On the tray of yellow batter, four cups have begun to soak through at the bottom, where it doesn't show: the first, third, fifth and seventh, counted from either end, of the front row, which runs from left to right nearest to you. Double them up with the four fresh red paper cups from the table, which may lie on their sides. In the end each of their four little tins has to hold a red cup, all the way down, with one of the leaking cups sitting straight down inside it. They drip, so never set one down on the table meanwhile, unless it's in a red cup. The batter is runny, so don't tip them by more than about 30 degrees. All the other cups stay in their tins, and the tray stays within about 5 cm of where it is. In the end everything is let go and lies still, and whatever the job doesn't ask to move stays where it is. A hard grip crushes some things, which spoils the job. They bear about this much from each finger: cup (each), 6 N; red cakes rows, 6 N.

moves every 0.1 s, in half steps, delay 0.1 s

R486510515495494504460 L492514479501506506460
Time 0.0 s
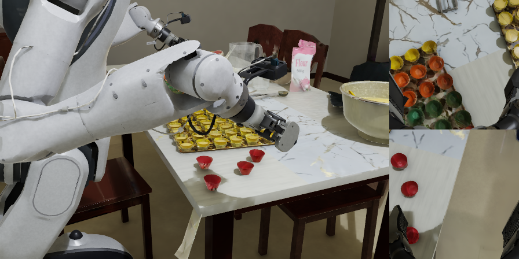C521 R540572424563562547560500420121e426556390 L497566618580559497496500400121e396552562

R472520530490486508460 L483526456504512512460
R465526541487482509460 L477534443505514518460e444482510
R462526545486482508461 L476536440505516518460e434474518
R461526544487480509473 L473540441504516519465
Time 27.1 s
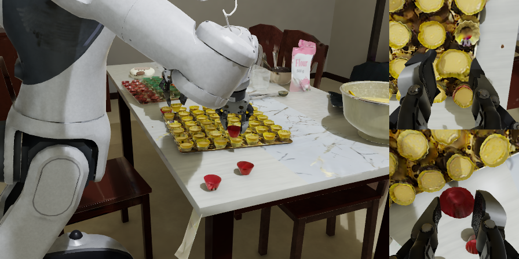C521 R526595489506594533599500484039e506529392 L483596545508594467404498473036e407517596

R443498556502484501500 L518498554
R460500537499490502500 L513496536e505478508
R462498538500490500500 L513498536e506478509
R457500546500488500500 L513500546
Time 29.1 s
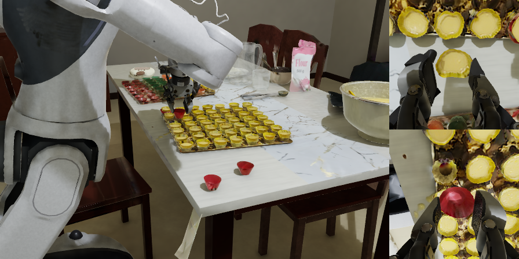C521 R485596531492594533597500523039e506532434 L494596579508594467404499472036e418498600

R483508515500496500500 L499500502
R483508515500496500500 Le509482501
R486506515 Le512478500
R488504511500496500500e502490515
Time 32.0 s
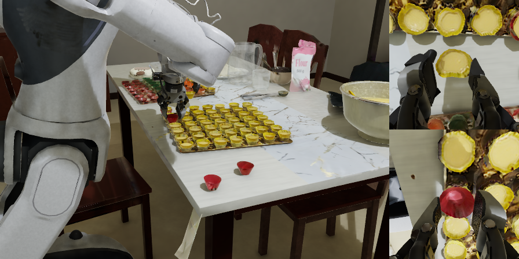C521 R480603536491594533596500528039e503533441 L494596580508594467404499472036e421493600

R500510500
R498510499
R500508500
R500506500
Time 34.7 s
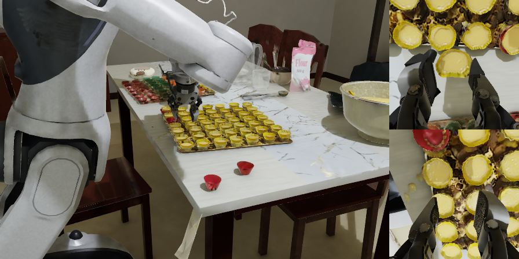C521 R491598517494594534599500515045e509531420 L493596573508594468404499472036e422490600

R538500443500512500500 L476500433e503480499
R538500443500512500500 L476500437
R539500442500514500500 L475500435
R537500445497512501500 L474500436
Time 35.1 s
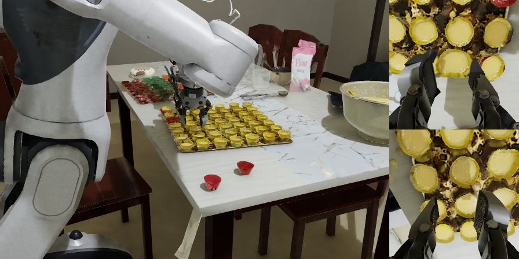C521 R498598506498594535600500507045e510529408 L489596560509594468404499473036e421489600

R535500444497512501500 L474504436
R539500442500512500500e484498438 L473508434
R538500443500512500500e482500439 L470512431
R538502439500514500500 L472514442
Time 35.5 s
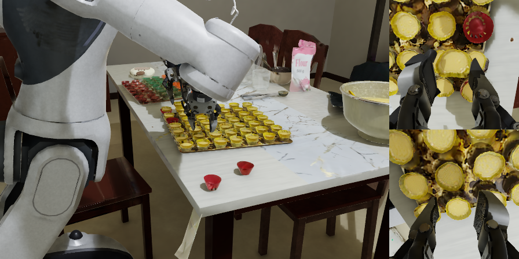C521 R505598495500594534600500500045e508528397 L485596546509594468404500472036e423489600

R539502437500514500500 L476516452e512514496
R538502443500512500500 L478514463e509514496
R538500443500512500500 L484516476
R538500439498514499500 L489520488
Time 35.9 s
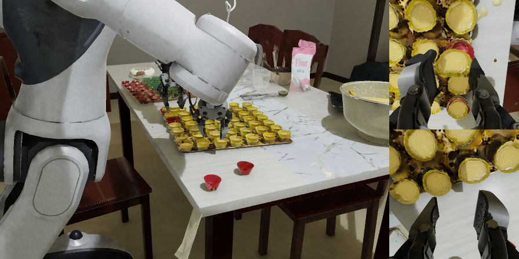C521 R512598484503594535600500491045e505525386 L482598537509594467404499473036e425492599

R536500442498512499500 L492518495
R535500444500512500500 L493520500
R540500440500514500500 L495522504
R536502442497512501500e475492461 L494520506
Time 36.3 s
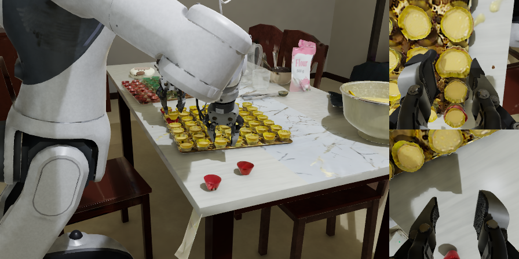C521 R519598473506594534599500483045e502522377 L481601535509594467404499473036e426494598

R533502447498512499500e475494465 L495518504
R530504453500512500500 L495516504
R528504456500508500500 L494514506
R524504465500508500500 L496512507
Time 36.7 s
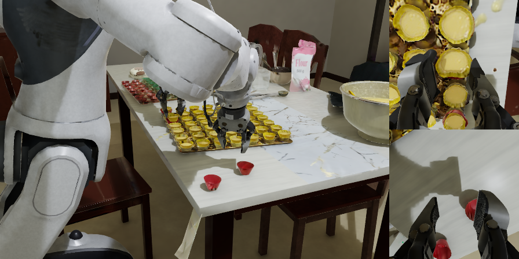C521 R525598464508594534597500476045e497519371 L481603535508594467404499473036e427495598

R515502476500506500500 L497508505
R512502481500504500500 L497508505
R512502481 L497508505
R513502482498504499500 L495508504
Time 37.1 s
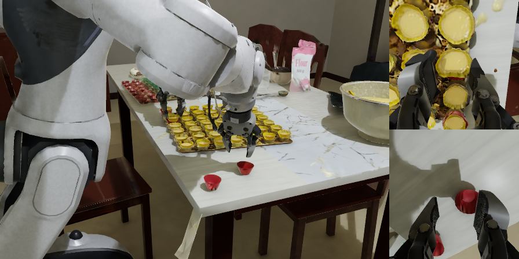C521 R528599459509594534596500473045e496518368 L481604535508594467404499473036e428495598

R511502486 L495508504
R510502488500504500500 L496508507
R509502486 L496508507
R509502486 L495508504
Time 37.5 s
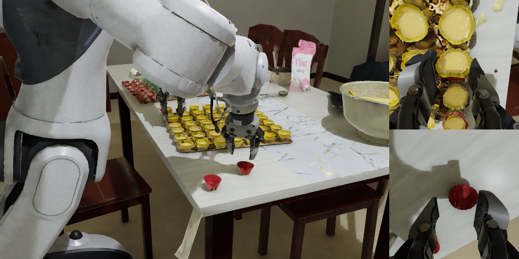C521 R529599457510594533596500472045e495517367 L481604535508594467404499473036e428495598

R507502488499504502500 L495508504
R508502491 L497508505
R506500494 L496508507
R502500497 L496508507
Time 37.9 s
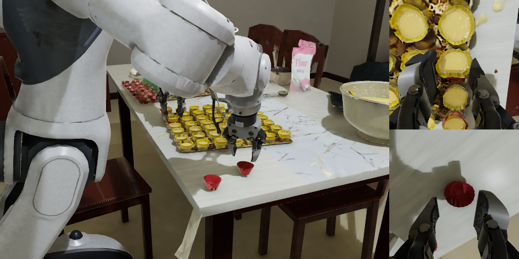C521 R530600455510594533595501470045e495516366 L481604535508594467404499473036e428495598

L496506507
L496506507
L496506507
L496506507
L496506507
L496506507
L495506508
L491506511
L492508509
L495508508
L496508507
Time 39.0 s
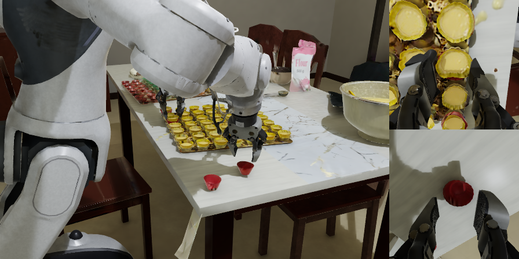C521 R530600455510594533595501470045e495516366 L481605536508594467404499473036e427495598

L496506507
L494506506
L494506506
L497506505
L500502504
L498502503
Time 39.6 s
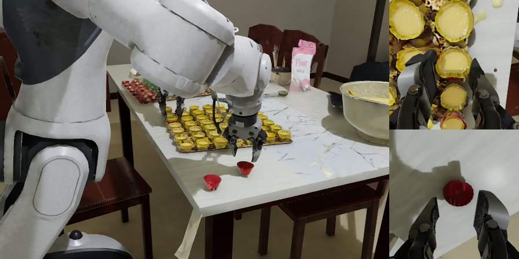C521 R530600455510594533595501470045e495516366 L480605536508594467404499473036e428495598

hold
hold
hold
L499500502500500500509
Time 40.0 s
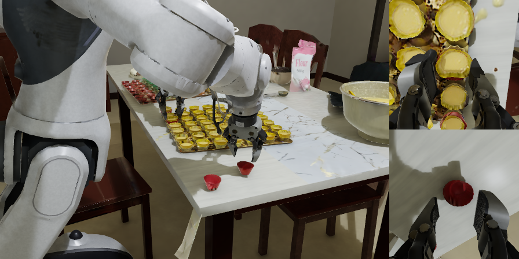C521 R530600455510594533595501470045e495516366 L480605536508594467404499473036e428495598

L500500500500500500509
L500500500500500500506
hold
hold
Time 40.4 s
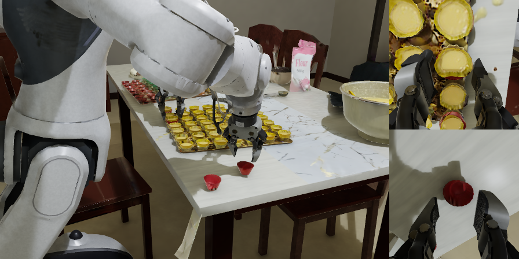C521 R530600455510594533595501470045e495516366 L480606537508594467404499472043e428494598

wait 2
L501484498
L500470500
L508470472
L514478447500502500500
L516488430498506499500
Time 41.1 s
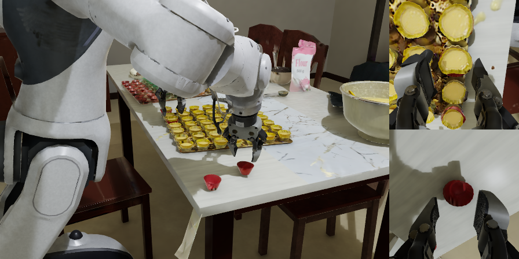C521 R530600455510594533595501470045e495516366 L481601534508594468404499472043e429493598

L516496432498506499500
L509500440499506502500
L508502453e528524485
L506502471e513522491
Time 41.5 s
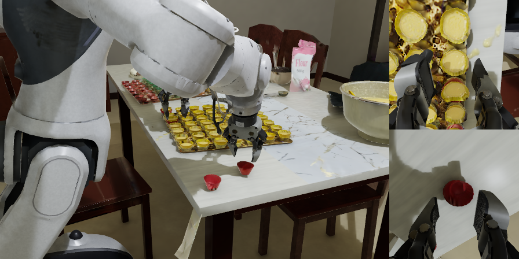C521 R530600455510594533595501470045e495516366 L484600522507594467403499475043e437495594

L503504473
L503504476500502500500
L502504478
L504504482
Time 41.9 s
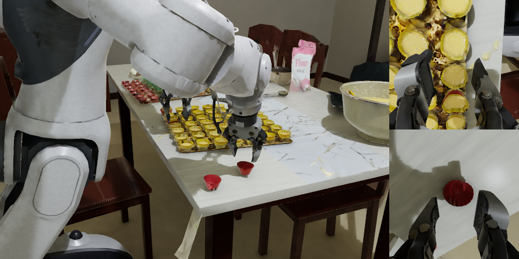C521 R530600455510594533595501470045e495516366 L485601516507594467403499476043e441498592

L503504483
L502502485
L502502485
L502502485499502502500
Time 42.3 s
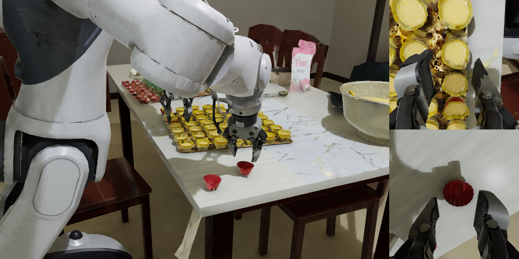C521 R530600455510594533595501470045e495516366 L486601513507594467403499476043e443499590

L499502490
L498502496
hold
hold
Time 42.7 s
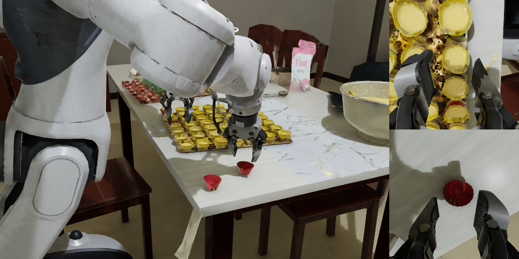C521 R530600455510594533595501470045e495516366 L487601512507594467403499477043e444500589

R502504501500500500506 L497504498
R502508501500500500506 L497508498
R502510501 L497508498
R501512503 L498508499
R498514503 L500510500
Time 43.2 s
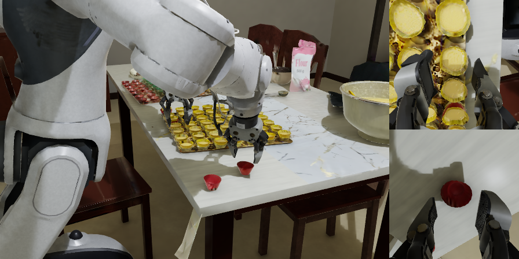C521 R531601455510594532595500469050e495517367 L486602512506594467403498477043e444500589

R496514502 L500510500
R496510502 L498508499
R499510502 L498506499
R499512502 L500508500
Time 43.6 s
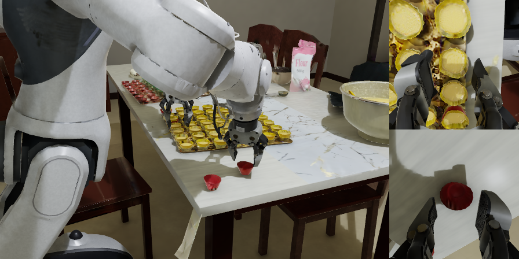C521 R531603455510594532595501469050e495518367 L486604511506594467403498477043e445501589

R498514503 L500510500
R496510502 L500508500
R498510503 L499506502
R499512502 L500508500
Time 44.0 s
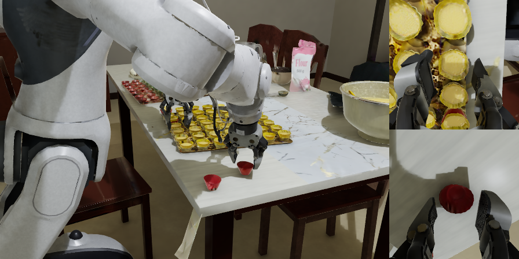C521 R531605455510594532595501469050e495518367 L486605511506594467403498477043e445502588

R496510502 L500508500
R496508502 L498506499
R498508503 L499506502
R499506502 L499504502
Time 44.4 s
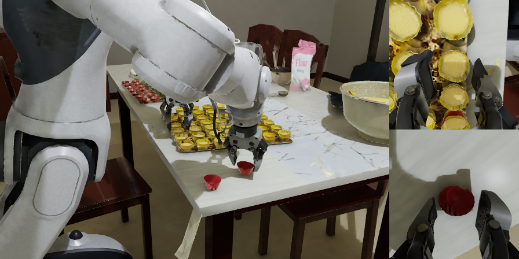C521 R531606455510594532595501469050e495519368 L486606512506594467403498477043e445502588

R498504503
R498502503
hold
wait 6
R500500500500500500485 L500500500500500500490
